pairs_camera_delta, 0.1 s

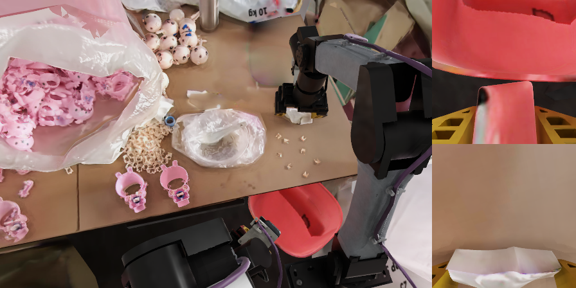R 211 -81 825, 4 40 92, 100 6 -6, 70. L 95 233 764, 48 -12 87, 70 65 -30, 37. Camera 727, 0 -43 -90

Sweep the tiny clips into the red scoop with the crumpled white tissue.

R: position x=-1 y=+20 z=-5 rotation rx=+1.5 ry=-0.9 rz=+1.0 grip=-5 | L: rotation rx=-0.1 ry=-0.1 rz=+0.0 grip=-37
